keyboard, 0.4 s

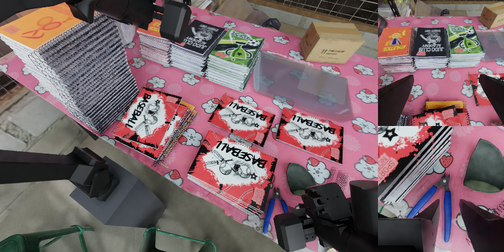R 256 457 46, -9 88 46, 98 0 20, 26. L -58 218 411, 41 62 66, 85 -1 -52, 86. Camera 516, -1 85 52, 100 1 0

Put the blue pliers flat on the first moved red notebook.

R> d1 f34 x1
